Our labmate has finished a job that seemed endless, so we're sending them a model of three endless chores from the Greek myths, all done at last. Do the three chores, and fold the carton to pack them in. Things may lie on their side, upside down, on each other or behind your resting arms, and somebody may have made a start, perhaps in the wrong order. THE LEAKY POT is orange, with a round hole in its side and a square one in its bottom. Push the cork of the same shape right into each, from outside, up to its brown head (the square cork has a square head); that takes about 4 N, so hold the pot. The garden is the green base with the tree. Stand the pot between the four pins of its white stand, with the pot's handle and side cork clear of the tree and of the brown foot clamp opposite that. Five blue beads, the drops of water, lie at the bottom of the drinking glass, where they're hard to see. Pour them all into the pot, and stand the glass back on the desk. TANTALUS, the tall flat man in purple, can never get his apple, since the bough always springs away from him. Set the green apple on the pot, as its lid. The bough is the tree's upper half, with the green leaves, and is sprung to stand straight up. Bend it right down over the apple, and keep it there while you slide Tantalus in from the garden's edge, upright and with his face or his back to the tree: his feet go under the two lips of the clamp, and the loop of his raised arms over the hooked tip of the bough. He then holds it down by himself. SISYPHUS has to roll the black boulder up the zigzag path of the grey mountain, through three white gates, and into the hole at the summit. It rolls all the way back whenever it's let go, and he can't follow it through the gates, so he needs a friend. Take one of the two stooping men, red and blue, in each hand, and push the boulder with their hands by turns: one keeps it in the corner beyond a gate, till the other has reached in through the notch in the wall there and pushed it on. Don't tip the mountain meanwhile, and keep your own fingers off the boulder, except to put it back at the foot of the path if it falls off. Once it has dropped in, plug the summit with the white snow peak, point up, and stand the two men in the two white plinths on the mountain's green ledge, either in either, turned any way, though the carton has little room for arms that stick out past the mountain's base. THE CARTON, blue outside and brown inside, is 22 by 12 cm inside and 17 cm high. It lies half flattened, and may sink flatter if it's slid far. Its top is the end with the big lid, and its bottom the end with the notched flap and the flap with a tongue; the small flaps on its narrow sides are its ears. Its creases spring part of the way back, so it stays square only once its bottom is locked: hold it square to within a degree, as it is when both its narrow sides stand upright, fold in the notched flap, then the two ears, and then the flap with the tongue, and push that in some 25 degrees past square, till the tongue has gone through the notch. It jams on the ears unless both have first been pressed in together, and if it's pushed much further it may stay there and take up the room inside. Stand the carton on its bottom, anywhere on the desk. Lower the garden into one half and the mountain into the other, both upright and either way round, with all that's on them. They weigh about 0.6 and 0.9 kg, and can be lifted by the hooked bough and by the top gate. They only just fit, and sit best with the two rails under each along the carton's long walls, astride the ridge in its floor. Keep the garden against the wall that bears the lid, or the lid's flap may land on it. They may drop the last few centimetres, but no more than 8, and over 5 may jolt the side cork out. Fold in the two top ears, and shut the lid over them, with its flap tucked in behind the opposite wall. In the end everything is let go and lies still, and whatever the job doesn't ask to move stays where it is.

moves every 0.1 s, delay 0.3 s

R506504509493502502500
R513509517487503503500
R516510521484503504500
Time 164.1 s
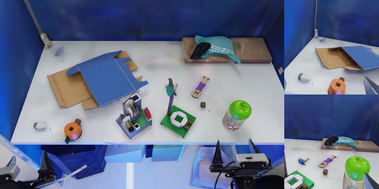C556 R569658317498491600600490501088 L420656307488502599598482512088

R514509521484502505500
R513509522484503505500
R514509522483503505500
R515509521483504505500
R515510521484504505500
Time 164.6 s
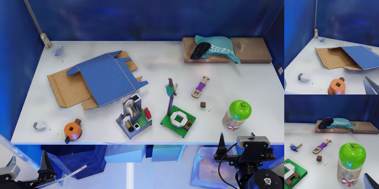C556 R575663325504515599600493497088 L420656307488502599598482512088

R515511521483504505500
R516510521483504504500
R516510521483504504500
R516511520483504504500
R514510518484503504500
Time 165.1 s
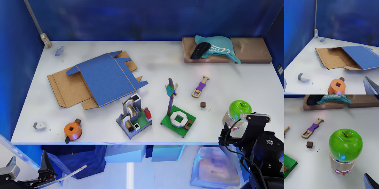C556 R582668336508543590600498492088 L420656307488502599598482512088

R512508514486503504500
R510507511489503503500
R506504506494502502500
R505503505495501501500
R505502506495501501500
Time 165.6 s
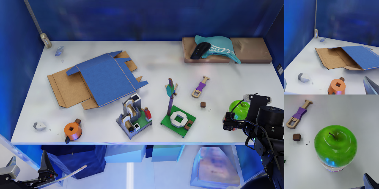C556 R588672345510564576599500487088 L420656307488502599598482512088

R505502506494501501500
R505502505495501501500
R505502505495502501500
R505502505495501501500
R505501504496501501500
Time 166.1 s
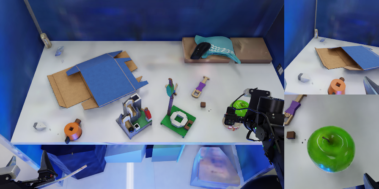C556 R591675349510572569599501484088 L420656307488502599598482512088

R503500502
hold
hold
hold
R503507507
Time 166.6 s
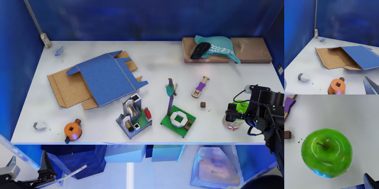C556 R593676351511576564598501483088 L420656307488502599598482512088

R505516515500501499500
R506519518
R506517517
R505516516
R505516516
R504510510
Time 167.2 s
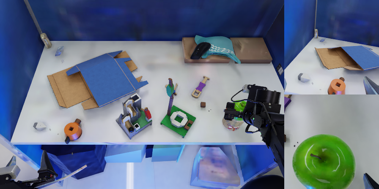C556 R594682356511577563598501482088 L420656307488502599598482512088

R502502504
R501498502501500499460
R501499501500500499460
R501499501500500499460
R501499500500501500460
